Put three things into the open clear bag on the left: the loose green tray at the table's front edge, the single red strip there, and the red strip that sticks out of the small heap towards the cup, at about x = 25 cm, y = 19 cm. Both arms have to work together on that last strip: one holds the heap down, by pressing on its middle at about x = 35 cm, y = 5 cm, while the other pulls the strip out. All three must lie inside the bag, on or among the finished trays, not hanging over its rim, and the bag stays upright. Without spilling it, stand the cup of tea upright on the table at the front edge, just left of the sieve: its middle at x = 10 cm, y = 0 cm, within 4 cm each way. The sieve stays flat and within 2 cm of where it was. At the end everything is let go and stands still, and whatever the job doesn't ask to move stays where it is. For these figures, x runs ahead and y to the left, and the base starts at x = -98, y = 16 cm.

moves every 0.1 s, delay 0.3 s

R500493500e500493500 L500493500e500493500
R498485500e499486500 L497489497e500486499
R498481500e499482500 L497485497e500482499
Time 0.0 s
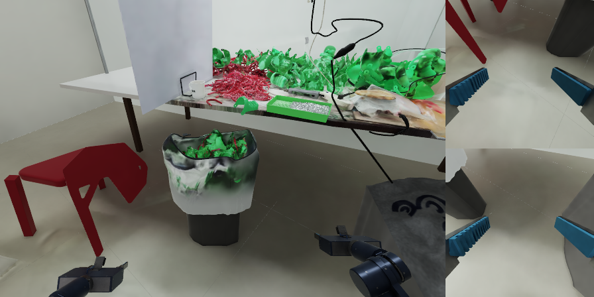C532 R602678381498566575600502500092e611638254 L399694364500567574600500500092e393642236 E500532

R498482500e499482500 L498484498e500482499
R498482500e499482500 L498484498e499482499
R498481500e499482500 L498484498e499482500
R498481500e500482500 L498484498e500482499
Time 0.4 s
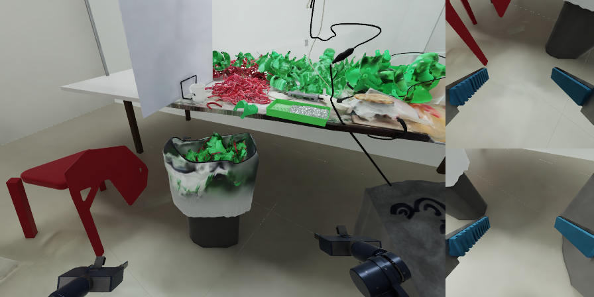C532 R602679381498566575600502500092e611639254 L399693364500567574600500500092e393643237 E500532

R498482500e500482500 L498484498e500482500
R499482500e499482500 L498484498e500481500
R499481500e499482500 L499484499e500481500
R498481500e499482500 L499484499e500482500
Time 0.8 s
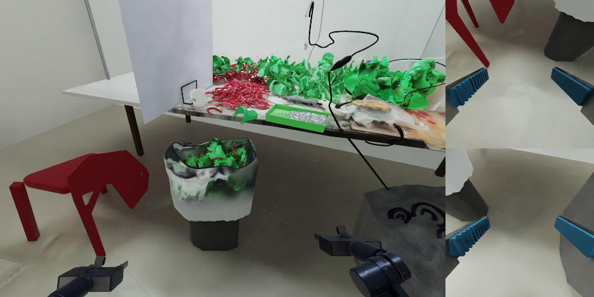C532 R602679381498566575600502500092e611639254 L399693364500567574600500500092e393643237 E500532

R498482500e499482500 L498484498e500482499
R498482500e499482500 L498484498e500482499
R499481500e500482500 L498484498e500482499
R498481500e500482500 L498485498e500482499
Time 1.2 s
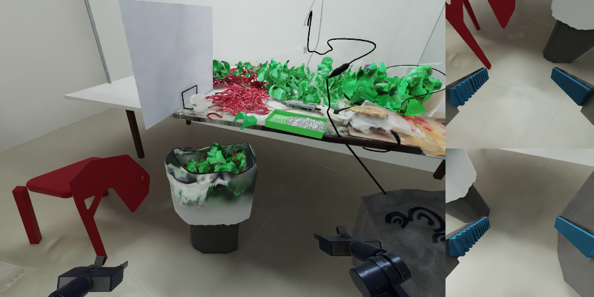C532 R602679381498566575600502500092e611639254 L399693364500567574600500500092e393643237 E500532

R498482500e499482500 L498484498e500482499
R498482500e499482500 L498484498e499482499
R498481500e499482500 L498485498e499481499
R499481500e499482500 L498484498e500481499
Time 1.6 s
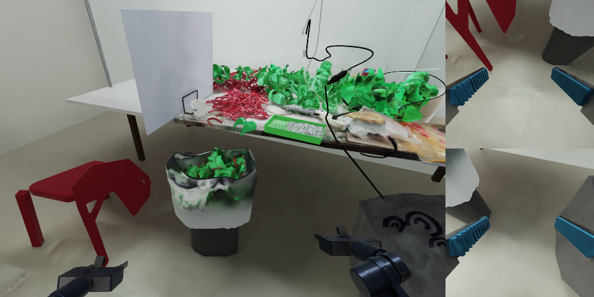C532 R602679381498566575600502500092e611639254 L399693364500567574600500500092e393643237 E500532

R499482500e500482500 L499484498e500482499
R498482500e500482500 L499484498e500482500
R498482500e499482500 L498484498e500482499
R498482500e499482500 L498484498e500482500
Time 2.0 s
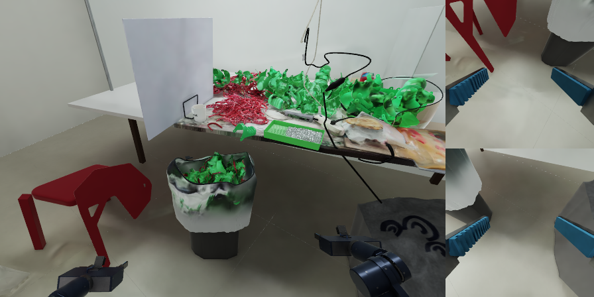C532 R602679381498566575600502500092e611639254 L399693364500567574600500500092e393643237 E500532

R499481500e499482500 L498484498e500482500
R498481500e499482500 L498484499e500482500
R498482500e500482500 L498484498e500482500
R498482500e500482499 L498484498e499482499
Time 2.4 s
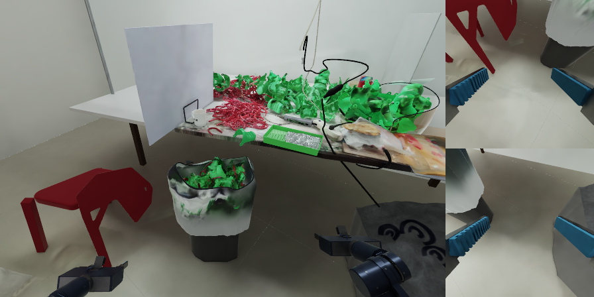C532 R602679381498566575600502500092e611639254 L399693364500567574600500500092e393643237 E500532

R499481500e499482499 L498484498e499481499
R499483500e499483499 L498486498e500483499
R498490500e499491500 L498493498e500490499
R498496499e499497500 L498499498e500497500
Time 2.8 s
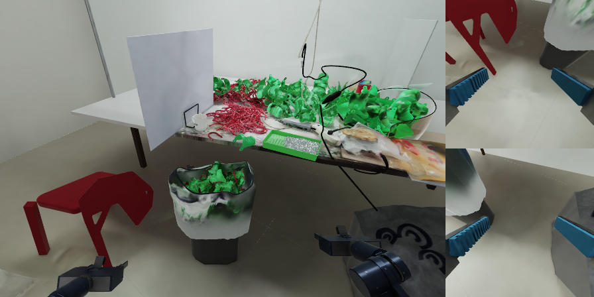C532 R602679381498566575600502500092e611640254 L399693364500567574600500500092e393643237 E500532

Re500500500 L499502498e500500500
Re500500500 L499502498e500500500
Re499500500 L498502498e500500500
L498502498
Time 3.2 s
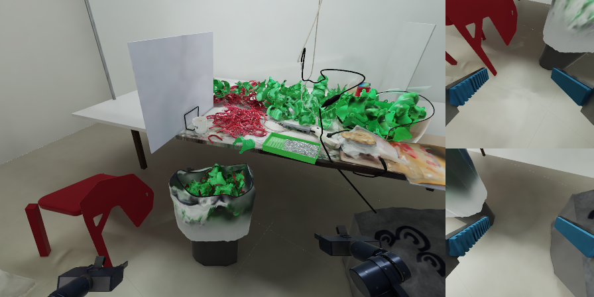C532 R602679381498566575600502500092e611639254 L399693364500567574600500500092e393643237 E500532

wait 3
R496497499500501501500 L502494501499502500500
R493494498499503501500 L505488502499503500500
R486487494498506503500e498498505 L512474503498507501500
R479481491497508504500e494498506 L518463504496510501500
R473474488496511504500 L524452506495514501500
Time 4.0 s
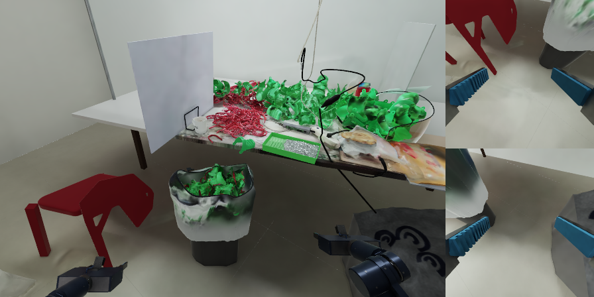C532 R600678381499566575600503499092e610639255 L399693363501568573600500499092e392642238 E500532

R465468486496514506500 L528445507494516502500
R460465485496515507500 L532444508494517502500
R460464484495515507500 L536445509494517501500
R459463484495515508500 L540447509494518501500
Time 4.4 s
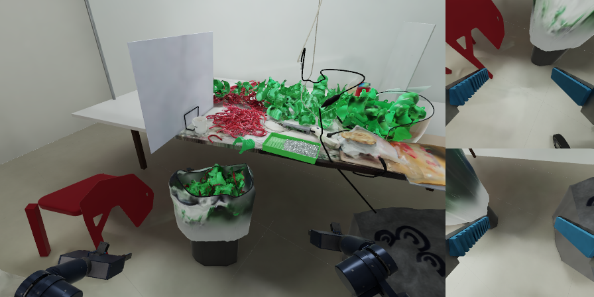C532 R591669376505570571598509484092e602638258 L407676365511573567598501482092e384640248 E500532

R459464484495516508500 L543449508494518502500
R459464484495516507500 L546452508496512502493
R459463484495515507500e469474526 L549455509498506501493
R459463484495515507500e474471528 L552460509499500500483
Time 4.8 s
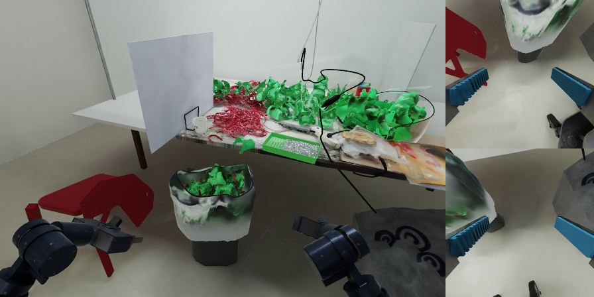C532 R575655369513577563590517460092e583634265 L423654368526579555590500457092e381631272 E500532

R461463484495515507500 L554462509500495500484
R459463483496515507500 L557466508500494500481
R460463483496515507500 L560470508500495500485
R461464484495514507500e494459536 L561474508501495500481
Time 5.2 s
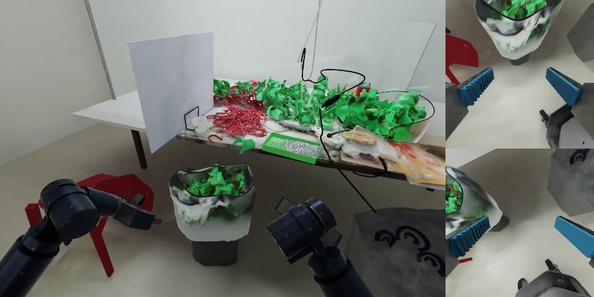C532 R558640362519583553575522438091e568622276 L444637372528582551588500452074e393620290 E500532

R463465485495513506500 L561477507501494500485
R470470488496511505500 L554481506501495500486
R476475490497509504500 L547484505501497500489
R484483494498506502500 L532489503500498500493
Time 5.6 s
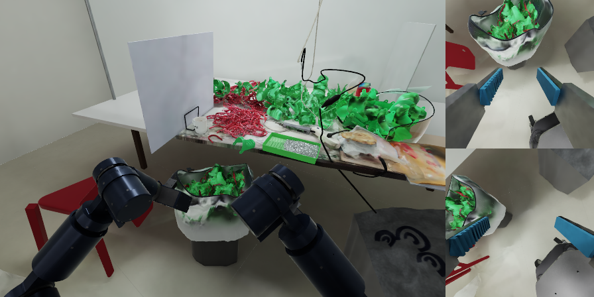C532 R541625354520588542556525421091e559606287 L469626375523582553592499461047e413610299 E500532

R490490497499503501500 L520492502e506482508
R496495498 L508497501e498489507
R499498499 L501498501
hold
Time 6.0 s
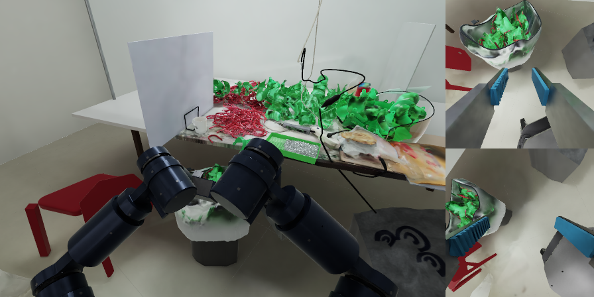C532 R532617351520591536545524414091e558593295 L486621377521582554594499465034e427601301 E500532

hold
hold
hold
hold
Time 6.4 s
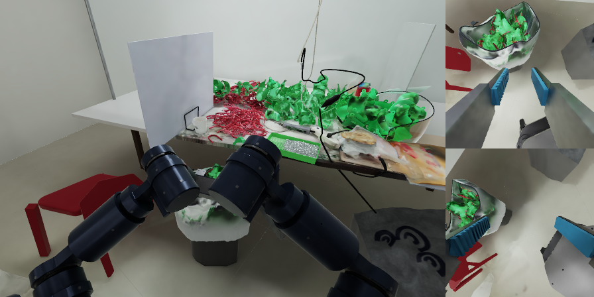C532 R532616350520591536544524413091e558592295 L487620377521582554594499465033e426599303 E500532

hold
hold
hold
hold
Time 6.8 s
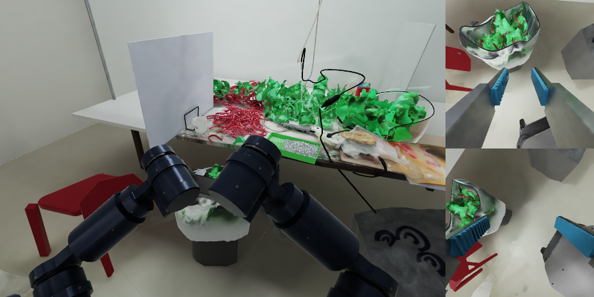C532 R532616350520591536544524413091e558592296 L487620377521582554594499465033e426599303 E500532

B505500501
B510500501
B515500501
B519500501
B520500501
B520500501
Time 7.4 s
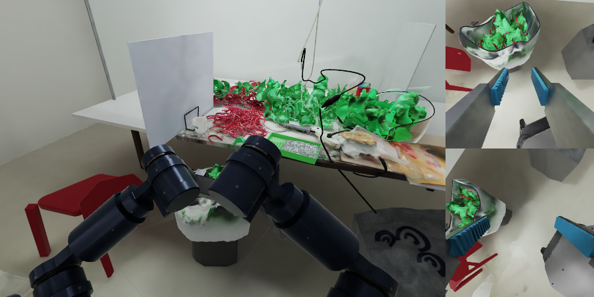C532 R532616350520591536544524413091e558592296 L487620377521582554594499465033e426599303 E500532

B520499501
B520499501
B520499501
B520499501
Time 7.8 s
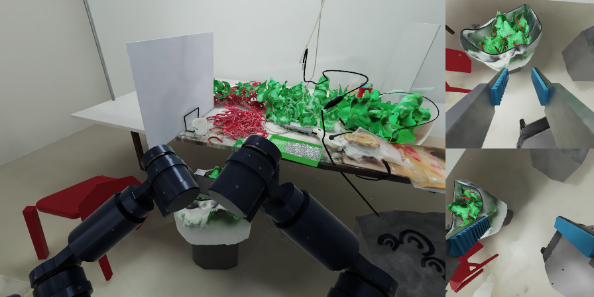C532 R532616350520591536544524413091e558592295 L487620377521582554594499465033e426599303 E500532

B520499501
B520499501
B521499501
B521499501
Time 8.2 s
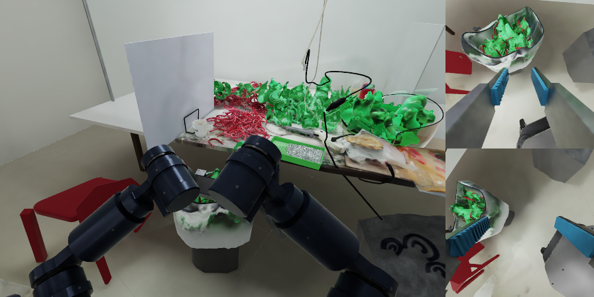C532 R532616350520591536544524413091e558592295 L487620377521582554594499465033e426599303 E500532

B521499501
B520499501
B520499501
B520499501
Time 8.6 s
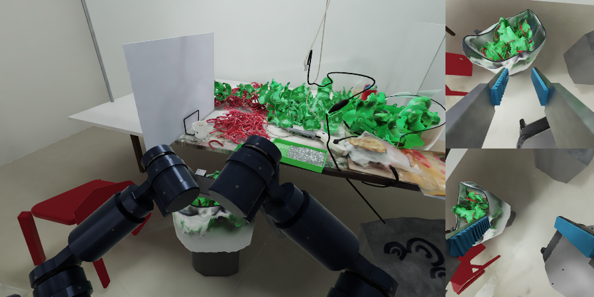C532 R532616350520591536544524413091e558592295 L487620377521582554594499465033e426599303 E500532

B520499501
B520499501
B520499501
B520499501
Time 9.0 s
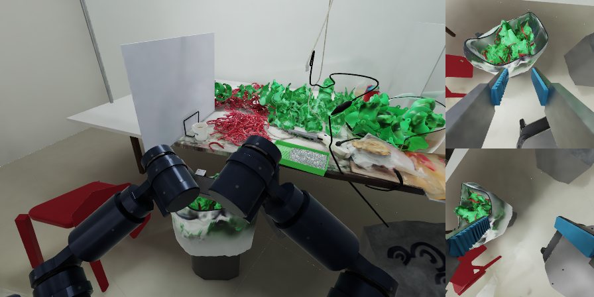C532 R532616350520591536544524413091e558592295 L487620377521582554594499465033e426599303 E500532

B520499501
B520498501
B521498501
B521498501
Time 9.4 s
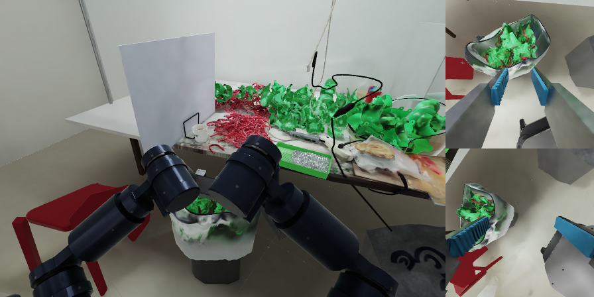C532 R532616350520591536544524413091e558592295 L487620377521582554594499465033e426599303 E500532

B521498501
B520499501
B520499501
B520498501
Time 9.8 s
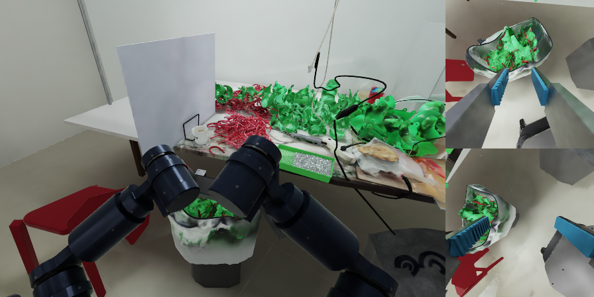C532 R532616350520591536544524413091e558592295 L487620377521582554594499465033e426599303 E500532

B520498501
B520498501
B520498501
B520498501
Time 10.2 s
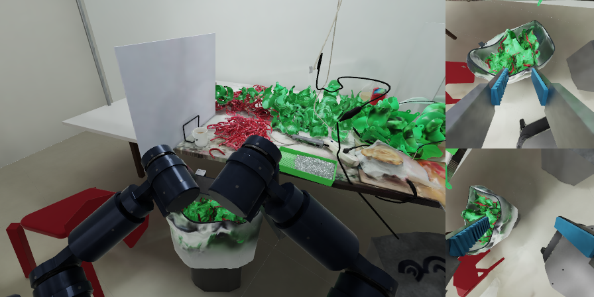C532 R532616350520591536544524413091e558592295 L487620377521582554594499465033e426599303 E500532

B520498501
B520498501
B521499501
B521499501
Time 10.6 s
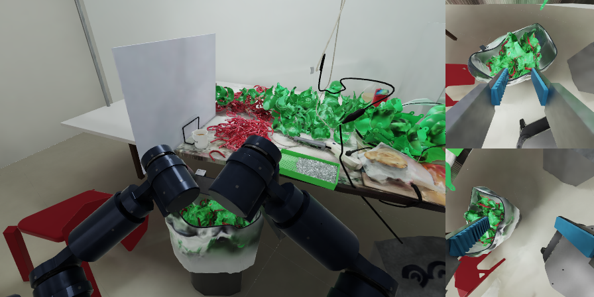C532 R532616350520591536544524413091e558592295 L487620377521582554594499465033e426599303 E500532

B521499501
B520499501
B520499501
B520498501
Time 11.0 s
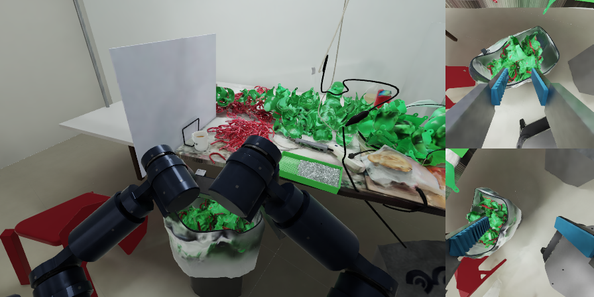C532 R532616350520591536544524413091e558592295 L487620377521582554594499465033e426599303 E500532

B520498501
B520498501
B520498501
B520499501
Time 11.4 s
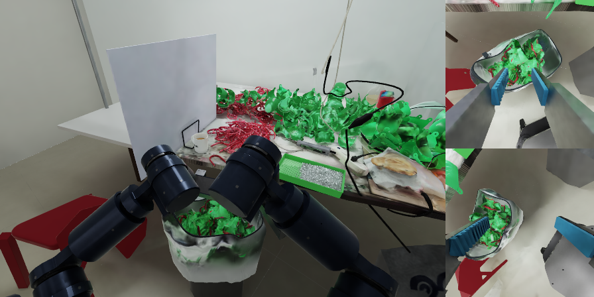C532 R532616350520591536544524413091e558592295 L487620377521582554594499465033e426599303 E500532

B520499501
B520499501
B521499501
B521499501
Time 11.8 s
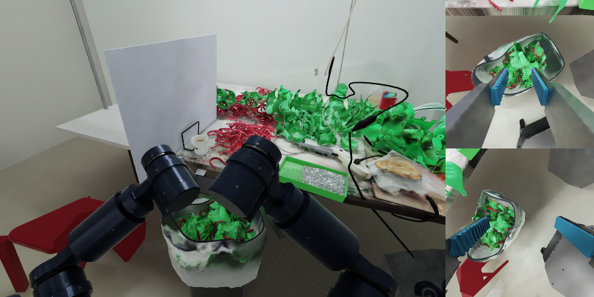C532 R532616350520591536544524413091e558592296 L487620377521582554594499465033e426599303 E500532

B521499501
B520499501
B520499501
B520499501
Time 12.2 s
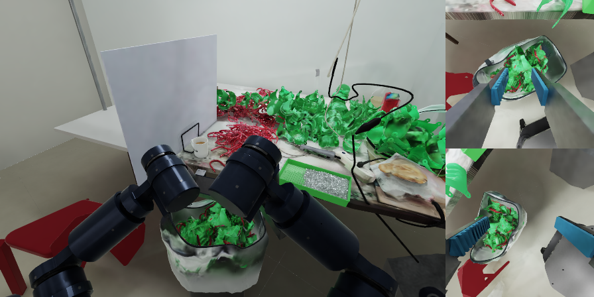C532 R532616350520591536544524413091e558592295 L487620377521582554594499465033e426599303 E500532

B520499501
B520499501
B520499501
B520499501
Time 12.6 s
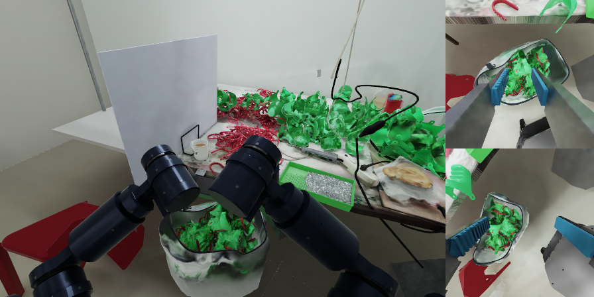C532 R532616350520591536544524413091e558592295 L487620377521582554594499465033e426599303 E500532

B520499501
B520499501
B520499501
B521499501
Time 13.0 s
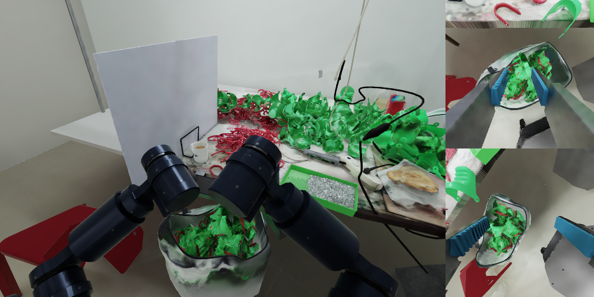C532 R532616350520591536544524413091e558592295 L487620377521582554594499465033e426599303 E500532

B521499501
B521499501
B520499501
B520499501
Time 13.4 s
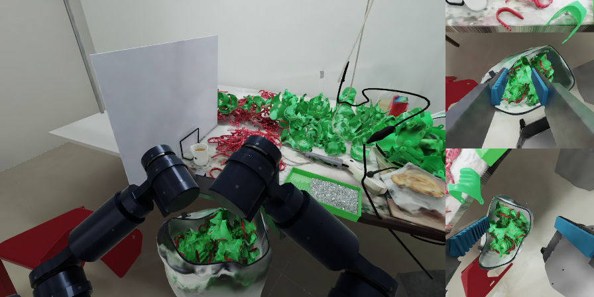C532 R532616350520591536544524413091e558592295 L487620377521582554594499465033e426599303 E500532

B520499501
B520499501
B520499501
B520499501
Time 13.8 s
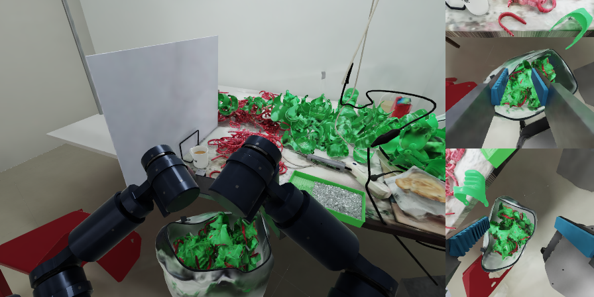C532 R532616350520591536544524413091e558592296 L487620377521582554594499465033e426599303 E500532

B520499501
B520499501
B520499501
B521499501
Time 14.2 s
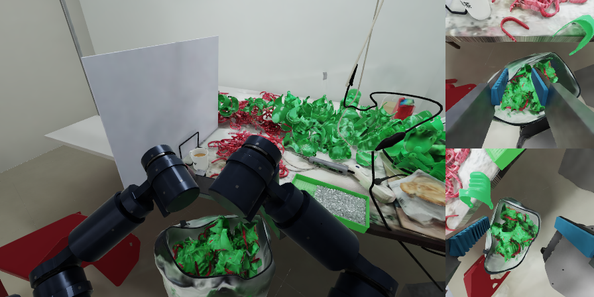C532 R532616350520591536544524413091e558592295 L487620377521582554594499465033e426599303 E500532

B521499501
B521499501
B520499501
B520499501
